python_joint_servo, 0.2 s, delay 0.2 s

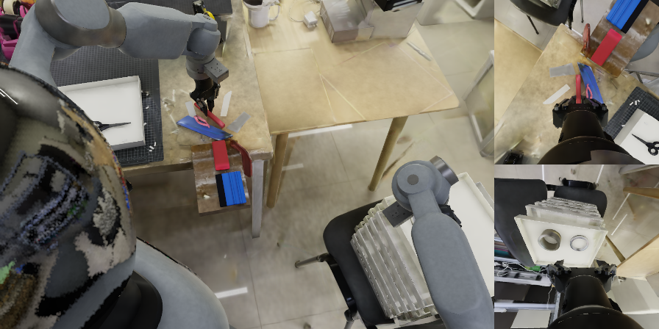R joints -19 40 -27 97 -63 18 -79, 586 -366 100, 48 -31 -82, 54 84 0, 101. L joints 150 60 -66 -57 -37 -2 55, 594 319 19, 0 0 -100, -96 27 0, 16. Camera 9 -168 950, 45 26 -86, 51 -86 0
right.servo_j([-0.324, 0.702, -0.470, 1.684, -1.100, 0.307, -1.385])
right.gripper.move(0.101)
left.servo_j([2.618, 1.045, -1.145, -0.990, -0.644, -0.027, 0.965])
left.gripper.move(0.016)

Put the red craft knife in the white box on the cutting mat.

right.gripper.move(0.102)
left.servo_j([2.526, 1.020, -1.143, -1.044, -0.645, -0.013, 1.022])
left.gripper.move(0.000)
